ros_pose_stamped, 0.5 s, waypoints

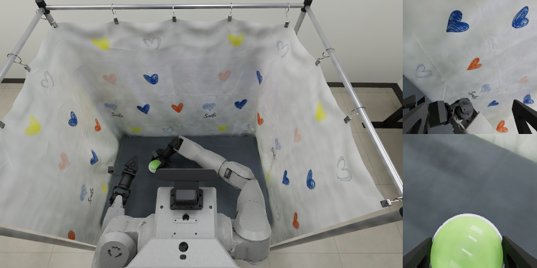R 476 226 84, -41 71 -57, 86 51 2, 67. L 405 293 305, 98 -22 1, -9 -36 93, 89. Camera -87 -35 1385, 52 -2 -86, -1 -100 2
right_pose: {position: {x: 0.4761, y: 0.2257, z: 0.0840}, orientation: {x: -0.433, y: -0.774, z: -0.237, w: 0.398}}
right_gripper: {position: 0.0670}
left_pose: {position: {x: 0.4050, y: 0.2932, z: 0.3047}, orientation: {x: 0.622, y: 0.327, z: 0.541, w: 0.461}}
left_gripper: {position: 0.0889}

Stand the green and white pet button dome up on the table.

right_pose: {position: {x: 0.4703, y: 0.2318, z: 0.0489}, orientation: {x: -0.444, y: -0.798, z: -0.194, w: 0.359}}
right_gripper: {position: 0.0257}
left_pose: {position: {x: 0.4045, y: 0.2948, z: 0.2973}, orientation: {x: 0.623, y: 0.336, z: 0.538, w: 0.459}}
left_gripper: {position: 0.0896}
